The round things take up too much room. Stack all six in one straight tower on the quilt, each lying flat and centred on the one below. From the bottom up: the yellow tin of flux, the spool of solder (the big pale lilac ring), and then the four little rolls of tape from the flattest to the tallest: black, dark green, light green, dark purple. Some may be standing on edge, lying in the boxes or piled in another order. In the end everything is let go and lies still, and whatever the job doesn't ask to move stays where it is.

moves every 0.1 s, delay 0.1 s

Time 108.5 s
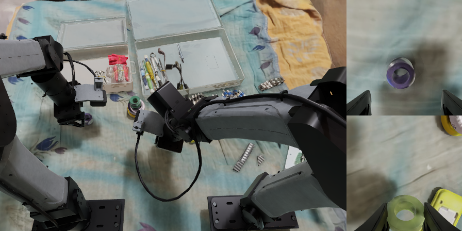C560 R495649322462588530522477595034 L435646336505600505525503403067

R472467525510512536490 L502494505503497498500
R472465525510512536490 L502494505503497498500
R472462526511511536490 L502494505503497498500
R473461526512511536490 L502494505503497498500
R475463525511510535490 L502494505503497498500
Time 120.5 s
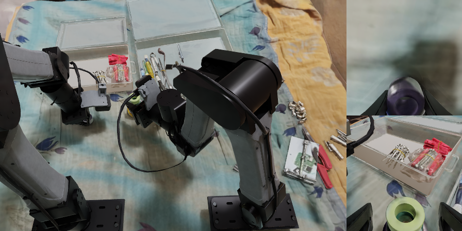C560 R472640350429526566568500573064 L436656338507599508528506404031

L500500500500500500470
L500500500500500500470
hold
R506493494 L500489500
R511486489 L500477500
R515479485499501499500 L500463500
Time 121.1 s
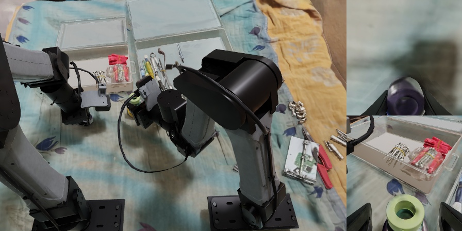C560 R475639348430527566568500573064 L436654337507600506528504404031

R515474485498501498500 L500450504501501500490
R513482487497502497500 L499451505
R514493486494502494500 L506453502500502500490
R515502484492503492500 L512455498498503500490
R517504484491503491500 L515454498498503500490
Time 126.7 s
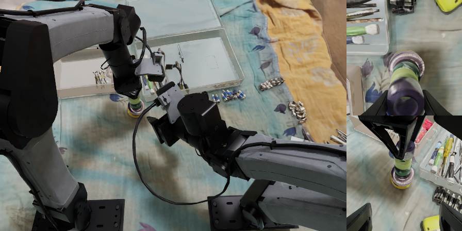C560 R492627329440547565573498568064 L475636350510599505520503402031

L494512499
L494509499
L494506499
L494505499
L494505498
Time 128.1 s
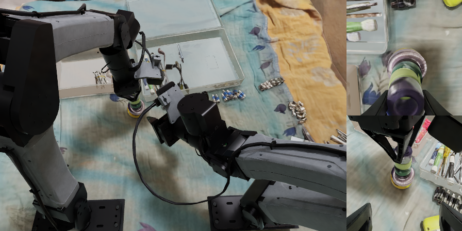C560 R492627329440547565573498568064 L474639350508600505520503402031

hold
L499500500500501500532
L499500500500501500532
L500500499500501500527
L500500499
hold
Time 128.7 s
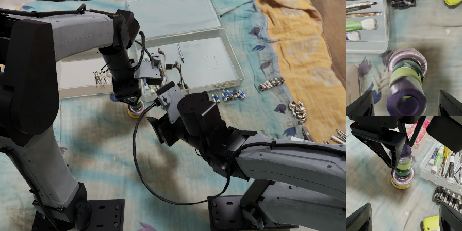C560 R492627329440547565573498568064 L473639350508600505519503402061

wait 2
L499488499
L498476499
L489460499501493499500
L481446501504486498500
L471447500505482497500
L469456498505481497500
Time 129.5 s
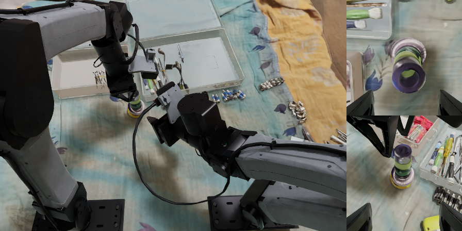C560 R492627329440547565573498568064 L466628350508599507530504405061

L473468496503484497500
L480477496502487497500
L485480498502490497500
L489480499503491497500
L491480500504493497500
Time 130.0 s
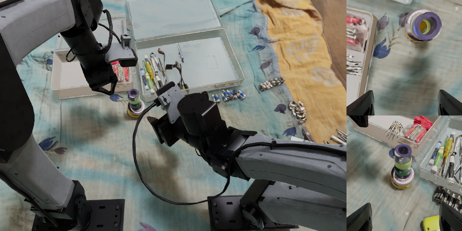C560 R492627329440547565573498568064 L456624349507599508544504410061

L494480501504494497500
L495481502505494497500
L496482502504494497500
L496481502505494496500
L497481502505495496500
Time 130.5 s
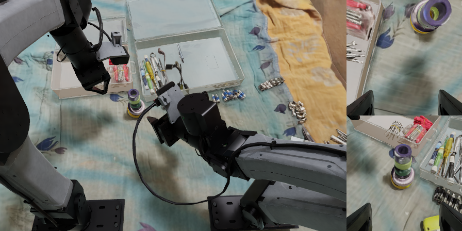C560 R492627329440547565573498568064 L452623348507599509549504413061

L500482502505496497500
L503483502504497497500
L504485502504498497500
L504485502504498497500
L504485503504498497500
L504485503504498497500
L504485503504498497500
L504485503504498498500
L504485503504498498500
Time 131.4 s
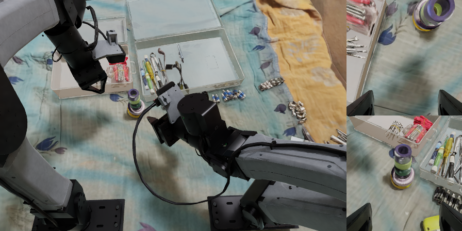C560 R492627329440547565573498568064 L452622348508599510550504414061

L503486503504498498500
L503488502503499498500
L503489502503499498500
L503489503503499498500
L503489503503499498500
L503489503503499498500
L503490503503499498500
L502490503503499499500
L502490503503499499500
L502490503503499499500
L502490502503499499500
L502490502503499499500
L502491502503499499500
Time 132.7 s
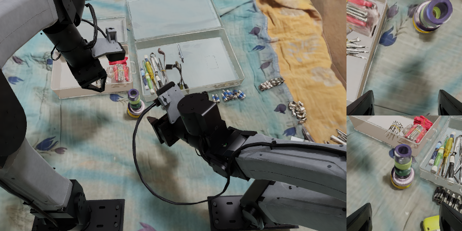C560 R492627329440547565573498568064 L452620348508599510550505414061

L502492502503499499500
L502493502
L502493502
L502494502
L502494502
L502494502
L502494502
L502494502
L502494502
L502495502
L502496502
L502498502
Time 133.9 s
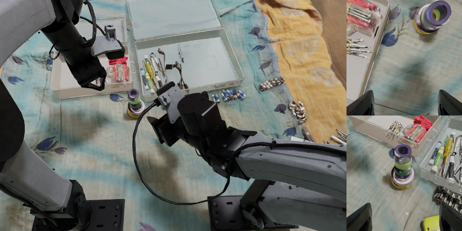C560 R492627329440547565573498568064 L452619348509599513551506414061

hold
hold
hold
hold
hold
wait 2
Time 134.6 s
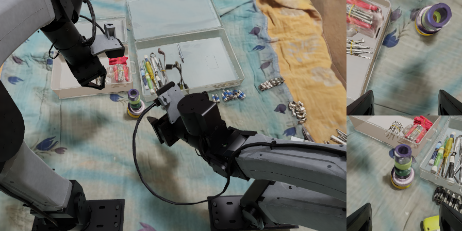C560 R492627329440547565573498568064 L452618349509599513552507415061

hold
hold
hold
hold
hold
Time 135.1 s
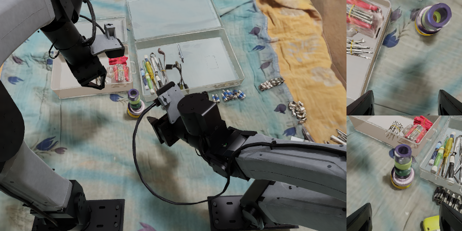C560 R492627329440547565573498568064 L452618349509599513552507415061

hold
hold
hold
hold
hold
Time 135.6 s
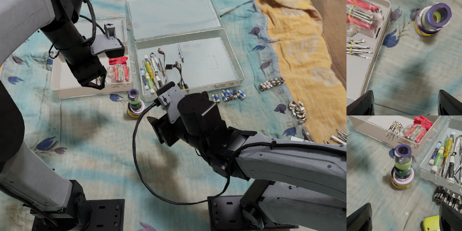C560 R492627329440547565573498568064 L452618349509599513552507415061

done
